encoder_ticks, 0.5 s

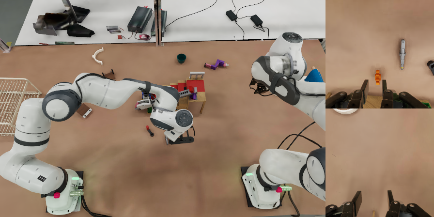R joints -12 -26 16 -144 8 119 82, 403 -484 286, 0 0 -100, -99 -12 1, 48. L joints -24 50 -59 -101 66 115 67, 263 -93 108, 25 1 -97, -8 100 -1, 27. Camera -157 -10 1206, 44 0 -90, -2 -100 -1
1914,1753,2230,406,2141,3403,2981,48,1771,2622,1376,904,2801,3358,2814,27

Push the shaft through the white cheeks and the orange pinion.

1914,1753,2230,406,2141,3403,2981,48,1748,2622,1412,915,2832,3360,2798,27
